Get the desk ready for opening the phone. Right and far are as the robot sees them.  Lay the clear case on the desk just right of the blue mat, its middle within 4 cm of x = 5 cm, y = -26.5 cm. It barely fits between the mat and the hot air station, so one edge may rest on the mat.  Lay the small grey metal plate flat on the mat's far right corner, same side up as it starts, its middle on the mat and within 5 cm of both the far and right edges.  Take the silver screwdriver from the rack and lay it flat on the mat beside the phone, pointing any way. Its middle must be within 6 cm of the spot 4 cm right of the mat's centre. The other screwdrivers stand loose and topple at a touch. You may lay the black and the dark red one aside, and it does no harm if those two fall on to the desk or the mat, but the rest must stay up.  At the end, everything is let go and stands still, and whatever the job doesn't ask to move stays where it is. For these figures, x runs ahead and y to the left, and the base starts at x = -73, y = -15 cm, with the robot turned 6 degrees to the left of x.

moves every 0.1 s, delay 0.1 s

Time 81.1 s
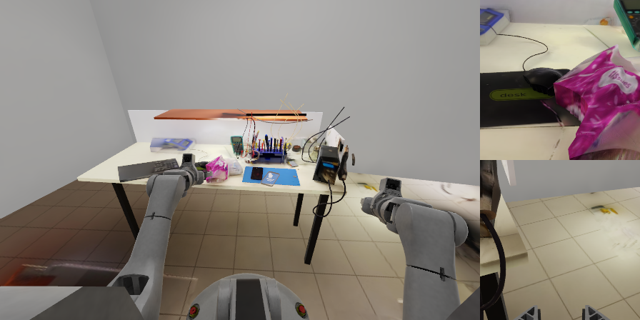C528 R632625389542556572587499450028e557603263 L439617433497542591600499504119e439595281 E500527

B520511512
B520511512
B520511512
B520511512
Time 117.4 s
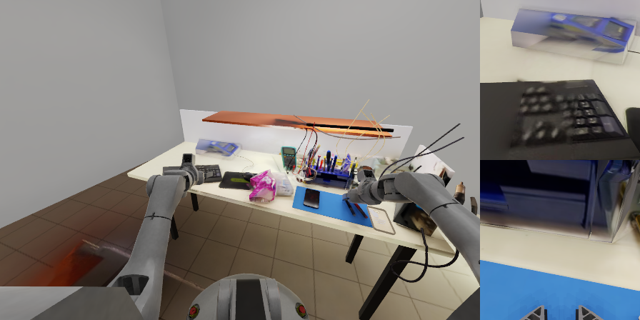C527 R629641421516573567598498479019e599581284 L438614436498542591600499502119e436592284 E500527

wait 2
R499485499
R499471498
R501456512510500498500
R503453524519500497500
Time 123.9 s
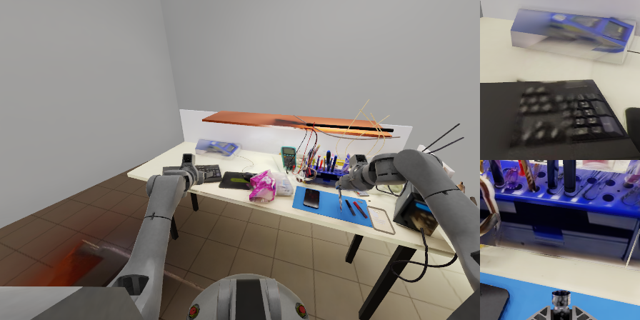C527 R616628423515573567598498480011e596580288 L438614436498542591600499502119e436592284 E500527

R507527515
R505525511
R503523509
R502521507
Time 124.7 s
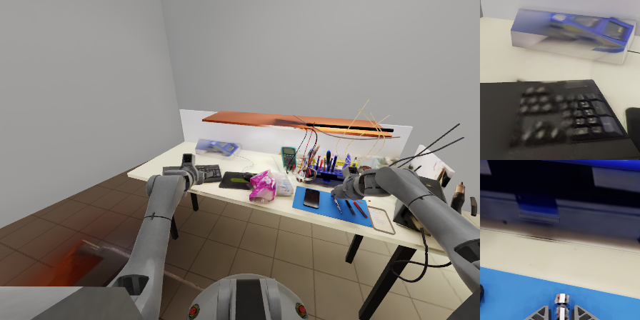C527 R618641428516573566598498479019e595580290 L438614436498542591600499502119e436592284 E500527

hold
hold
hold
hold
hold
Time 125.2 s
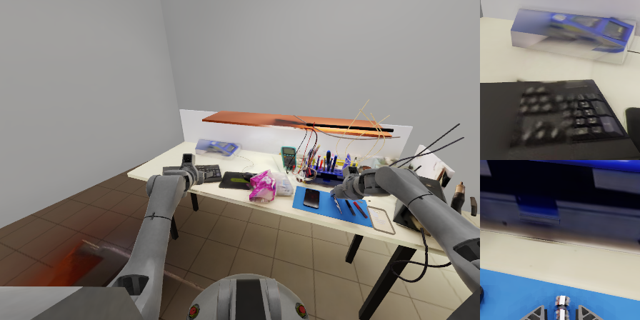C527 R618641428516573566598498479019e595580290 L438614436498542591600499502119e436592284 E500527

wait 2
R500487500
R500473499
R497465484502500500500
R495466469504500499500
R491481450503500499500
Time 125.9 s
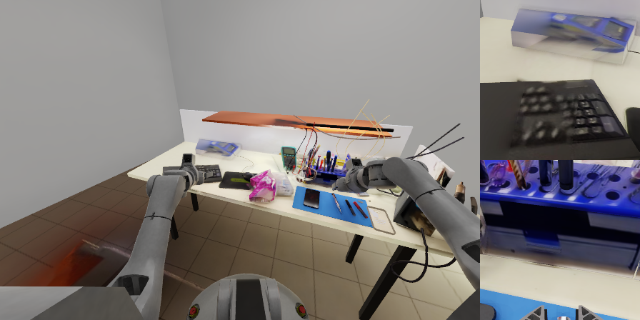C527 R617627424516570570598499478019e597581285 L438614436498542591600499502119e436592284 E500527

R488490442502499499500
R486494439502499499500
R486494439503499499500
R487497448502499499500e508507444
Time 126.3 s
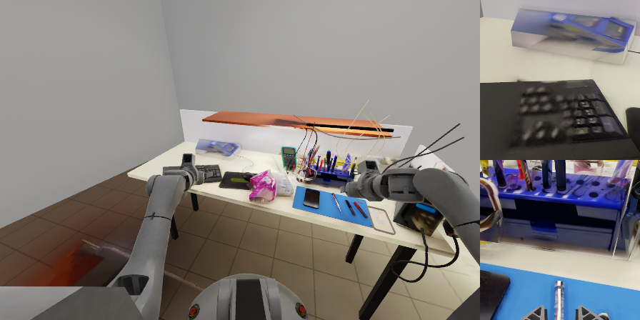C527 R615618404518565574598499478019e600587266 L438614436498542591600499502119e436592284 E500527

R488500457501499499500e508501453
R496500476
R498503489
R499502496
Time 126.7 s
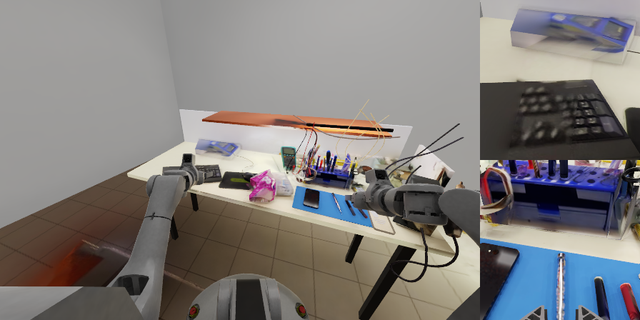C527 R612618393518564575598498479019e602588253 L438614436498542591600499502119e436592284 E500527

R500500498
hold
hold
hold
hold
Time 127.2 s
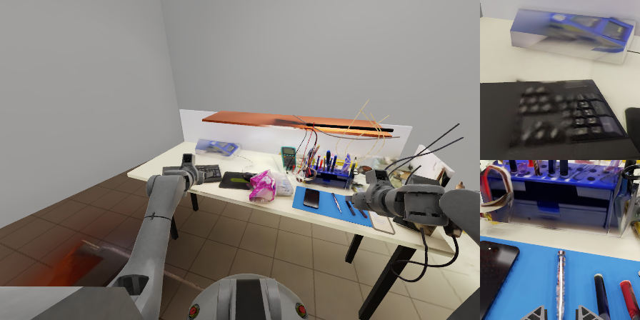C527 R612618393517564575598498479019e602588253 L438614436498542591600499502119e436592284 E500527

hold
hold
hold
hold
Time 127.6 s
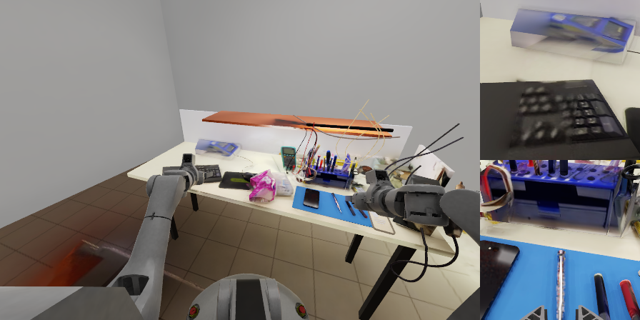C527 R612618393517564575598498479019e602588253 L438614436498542591600499502119e436592284 E500527

hold
hold
hold
hold
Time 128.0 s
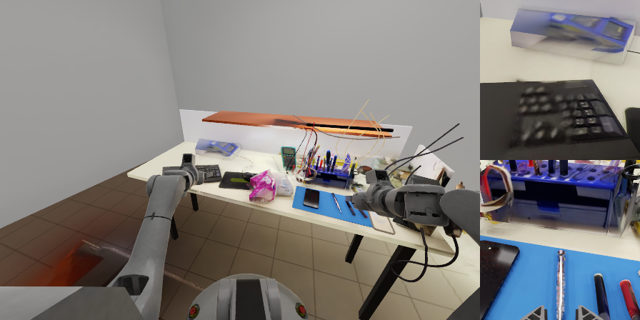C527 R612618393517564575598498479019e602588253 L438614436498542591600499502119e436592284 E500527

hold
hold
hold
hold
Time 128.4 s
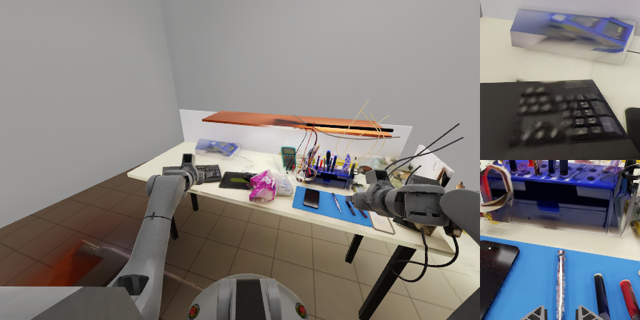C527 R612618393517564575598498479019e602588253 L438614436498542591600499502119e436592284 E500527

done
